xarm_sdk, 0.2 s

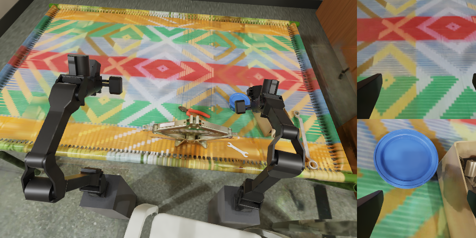R 430 -346 122, 61 -1 -79, 15 -98 13, 81. L 348 298 300, 78 1 -62, 0 -100 -1, 86. Camera -160 -27 885, 53 3 -85, 9 -100 2
right.set_servo_cartesian([430.5, -345.9, 122.4, 170.6, -36.7, 14.6])
right.set_gripper_position(796)
left.set_servo_cartesian([348.2, 297.9, 300.4, -179.3, -51.6, -0.4])
left.set_gripper_position(850)

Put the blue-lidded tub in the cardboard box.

right.set_servo_cartesian([436.4, -329.9, 113.5, 167.3, -37.5, 9.3])
right.set_gripper_position(850)
